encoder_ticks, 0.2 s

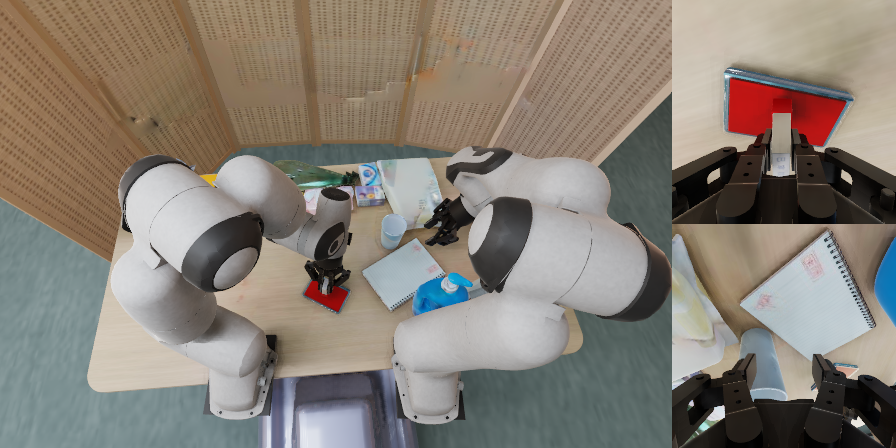R joints 12 -9 -32 -156 30 128 10, 329 -268 138, -11 53 -84, -98 7 16, 51. L joints -22 4 -20 -158 -16 140 -60, 192 29 54, -39 9 -91, -24 -97 0, 15. Camera -151 -23 1102, 46 2 -89, 2 -100 -1
2184,1949,1688,270,2387,3500,2162,51,1794,2096,1818,249,1870,3640,1365,15

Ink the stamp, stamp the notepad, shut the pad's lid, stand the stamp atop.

2184,1949,1688,270,2387,3500,2162,51,1794,2096,1818,249,1870,3640,1365,51
